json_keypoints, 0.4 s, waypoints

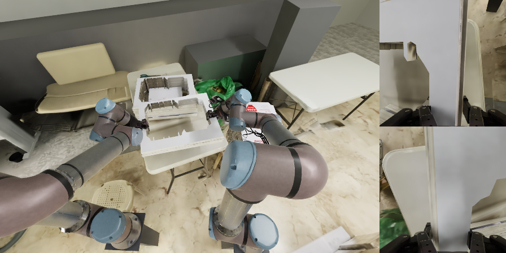R 597 -137 186, 30 41 -86, -22 91 35, 54. L 492 273 184, 24 -30 -92, -22 91 -36, 50. Camera -74 -39 958, 62 4 -79, 3 -100 -2
{"right": {"points": [561.6, -186.1, 289.2, 605.6, -170.9, 172.7, 589.4, -103.8, 198.6]}, "left": {"points": [462.7, 309.6, 294.7, 484.3, 305.2, 171.7, 499.6, 241.6, 196.6]}}

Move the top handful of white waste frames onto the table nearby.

{"right": {"points": [540.2, -194.3, 183.3, 579.7, -160.6, 73.8, 572.1, -129.7, 85.8]}, "left": {"points": [441.5, 302.0, 188.4, 467.6, 278.9, 72.6, 474.3, 251.5, 83.5]}}
